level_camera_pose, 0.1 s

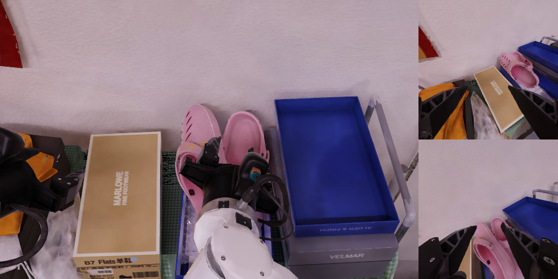R 34 592 445, 9 31 95, 89 39 -21, 56. L -230 585 414, 32 60 74, 90 5 -43, 88. Camera 861, 0 78 62, 100 0 0
R509648361509531595589539479056 L443646353532560574590505457088

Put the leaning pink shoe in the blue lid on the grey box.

R502652361508534594589540478050 L444647353534561572590502457088
